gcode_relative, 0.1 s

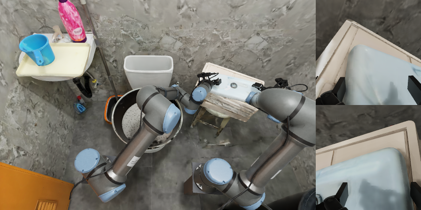R 594 -672 685, 70 19 -69, -26 -83 -49, 88. L 646 -366 688, 78 -43 -46, -18 -85 50, 88. Camera -179 -32 1666, 51 3 -86, 7 -100 1

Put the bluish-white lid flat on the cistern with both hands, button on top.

T1 G91 G1 X-2.6 Y-2.8 Z0.0 A0.0 B0.0 C0.6 S87.6
T2 G91 G1 X-5.1 Y-2.3 Z0.2 A0.1 B0.0 C0.7 S87.6
